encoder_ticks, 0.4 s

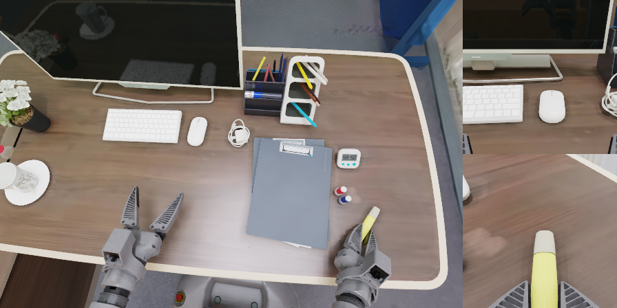R joints -59 6 10 -76 10 -44 -32, 493 -371 20, 68 -40 -61, -51 -86 0, 23. L joints 67 0 1 -102 0 54 0, 520 219 158, 91 -1 -41, -1 -100 0, 119. Base. Camera 444 -41 787, 31 11 -94, 12 -99 -8
1379,2113,2158,1186,2161,1547,1686,23,2809,2045,2058,884,2049,2663,2053,119,0,0,2048

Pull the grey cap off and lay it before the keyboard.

1350,2119,2142,1070,2161,1487,1678,8,2809,2045,2058,884,2049,2663,2053,119,0,0,2048
